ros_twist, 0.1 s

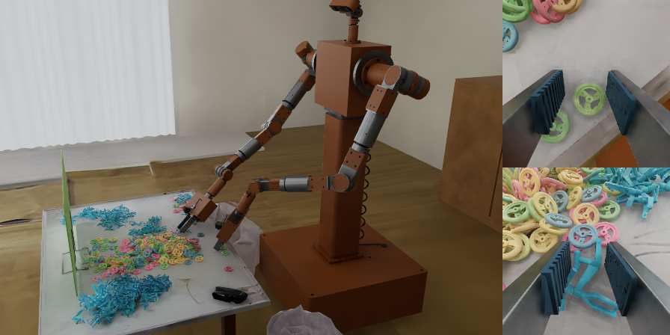R 692 -78 21, 74 17 -65, 10 -98 -14, 28. L 584 102 20, 38 -30 -87, -61 -79 1, 37. Camera 1023 1679 930, -32 -88 -34, -94 34 0

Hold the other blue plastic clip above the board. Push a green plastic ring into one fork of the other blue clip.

right_twist: {linear: {x: 0.003, y: 0.001, z: 0.004}, angular: {x: 0.00, y: 0.00, z: 0.00}}
right_gripper: {position: 0.028}
left_twist: {linear: {x: 0.000, y: 0.000, z: 0.000}, angular: {x: 0.00, y: 0.00, z: 0.00}}
left_gripper: {position: 0.037}
